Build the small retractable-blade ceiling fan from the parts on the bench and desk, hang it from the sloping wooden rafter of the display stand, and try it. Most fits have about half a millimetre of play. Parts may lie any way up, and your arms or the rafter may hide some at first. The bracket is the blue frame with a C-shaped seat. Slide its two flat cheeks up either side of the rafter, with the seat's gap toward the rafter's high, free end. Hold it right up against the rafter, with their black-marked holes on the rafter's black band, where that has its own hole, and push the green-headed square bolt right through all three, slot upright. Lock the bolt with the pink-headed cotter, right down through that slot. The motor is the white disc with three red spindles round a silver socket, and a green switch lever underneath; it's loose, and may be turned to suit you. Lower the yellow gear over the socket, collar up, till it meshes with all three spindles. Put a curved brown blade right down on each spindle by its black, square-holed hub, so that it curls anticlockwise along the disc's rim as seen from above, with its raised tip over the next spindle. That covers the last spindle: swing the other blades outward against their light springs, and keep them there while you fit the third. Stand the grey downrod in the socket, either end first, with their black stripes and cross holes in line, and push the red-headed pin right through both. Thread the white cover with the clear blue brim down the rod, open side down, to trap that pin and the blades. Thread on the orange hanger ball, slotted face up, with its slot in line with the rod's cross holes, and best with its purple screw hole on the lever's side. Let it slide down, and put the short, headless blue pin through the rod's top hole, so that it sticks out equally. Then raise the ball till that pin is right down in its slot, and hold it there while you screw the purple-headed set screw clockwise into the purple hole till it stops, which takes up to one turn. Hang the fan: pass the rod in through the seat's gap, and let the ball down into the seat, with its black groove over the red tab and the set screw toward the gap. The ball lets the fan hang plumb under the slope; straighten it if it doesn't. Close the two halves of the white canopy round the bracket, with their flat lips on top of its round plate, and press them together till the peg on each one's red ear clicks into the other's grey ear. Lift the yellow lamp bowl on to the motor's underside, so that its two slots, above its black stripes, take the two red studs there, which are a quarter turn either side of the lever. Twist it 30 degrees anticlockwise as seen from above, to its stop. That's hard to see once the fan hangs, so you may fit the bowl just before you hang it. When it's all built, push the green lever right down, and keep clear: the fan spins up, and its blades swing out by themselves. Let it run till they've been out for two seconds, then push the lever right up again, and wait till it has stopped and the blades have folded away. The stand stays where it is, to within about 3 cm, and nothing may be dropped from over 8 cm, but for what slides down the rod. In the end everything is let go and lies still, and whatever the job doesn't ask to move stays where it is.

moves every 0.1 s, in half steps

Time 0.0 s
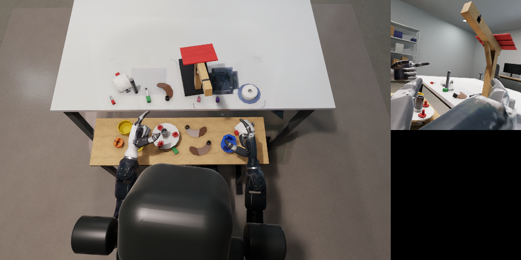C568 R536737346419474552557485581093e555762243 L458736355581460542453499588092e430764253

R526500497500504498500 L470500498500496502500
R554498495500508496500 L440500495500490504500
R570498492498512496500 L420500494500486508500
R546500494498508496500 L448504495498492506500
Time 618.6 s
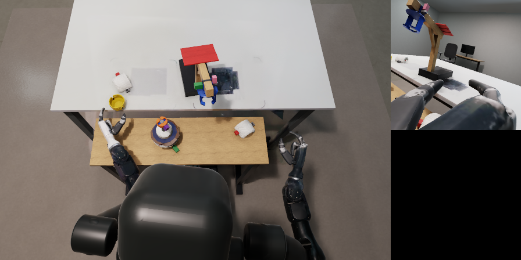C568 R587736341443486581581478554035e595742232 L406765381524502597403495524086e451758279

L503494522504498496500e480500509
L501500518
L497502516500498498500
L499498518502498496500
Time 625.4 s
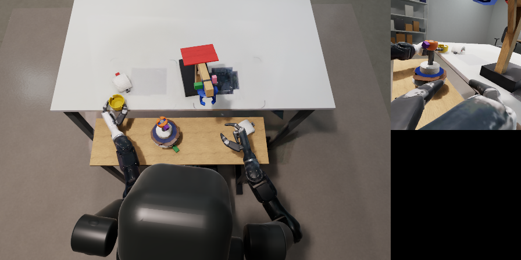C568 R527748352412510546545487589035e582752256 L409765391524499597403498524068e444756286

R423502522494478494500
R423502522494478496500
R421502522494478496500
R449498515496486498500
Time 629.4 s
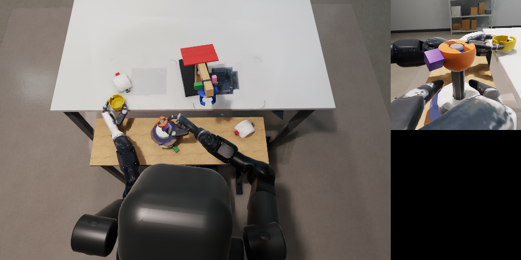C568 R467759360404526490491507599035e560739303 L409765391524499597403498524068e444756286

R486504501e495486516
R488500503
R488498507
R486502503
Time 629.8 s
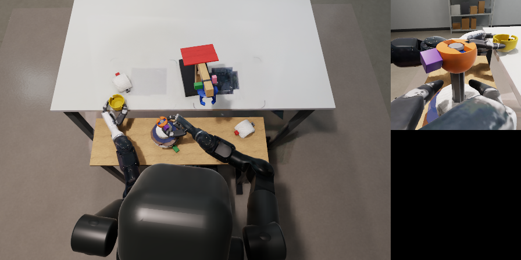C568 R465760360404527490491506599035e559737304 L409765391524499597403498524068e444756286

R490502501
R494500500e498494506
Re500492506
R502498504
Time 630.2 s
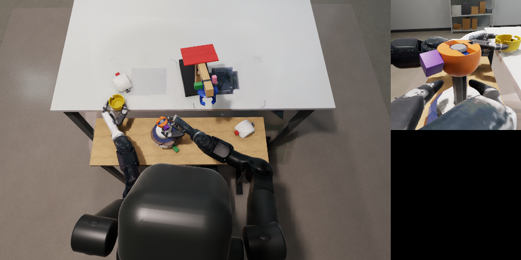C568 R463760359404527489490506599035e558737305 L409765391524499597403498524068e444756286

R504496506
R502498504
hold
hold
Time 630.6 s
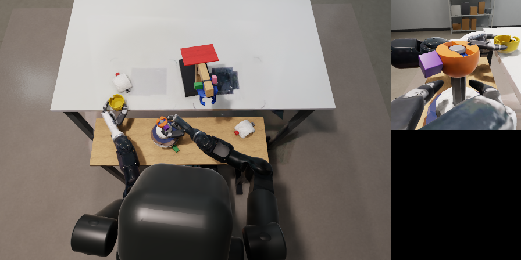C568 R464760359404527490491506599035e558737305 L409765391524499597403498524068e444756286

R500500502500500500466
R500500502500500500466
R500500500500500500490
R500500500500500500490
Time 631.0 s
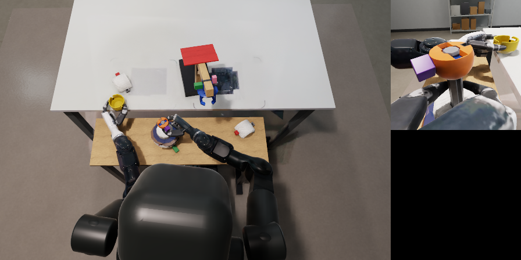C568 R464760359404527490491506599015e558737305 L409765391524499597403498524068e444756286

R500500500500500500490
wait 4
R502492500
R504484500
R502476500
R502472502
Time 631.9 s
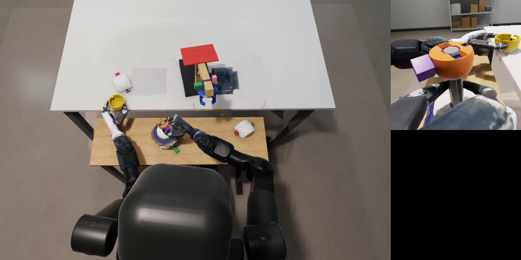C568 R464760359405528489491508599014e559736306 L409765391524499597403498524068e444756286

R498464504e511472521
R496458506e511466525
R496458508506498504490
R496462508506498506490
